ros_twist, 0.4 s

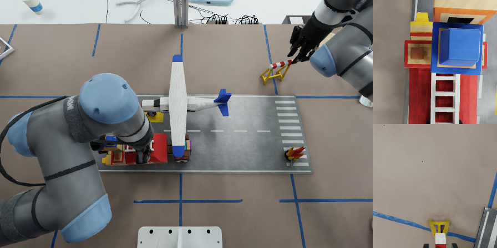R 694 -424 125, 0 1 -100, -97 -24 0, 31. L 365 95 127, 0 0 -100, 100 5 0, 33. Camera 226 -18 691, 35 -1 -94, -1 -100 1

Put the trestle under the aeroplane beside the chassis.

right_twist: {linear: {x: 0.001, y: 0.001, z: 0.001}, angular: {x: 0.00, y: 0.00, z: 0.00}}
right_gripper: {position: 0.000}
left_twist: {linear: {x: 0.000, y: 0.000, z: 0.000}, angular: {x: 0.00, y: 0.00, z: 0.00}}
left_gripper: {position: 0.000}
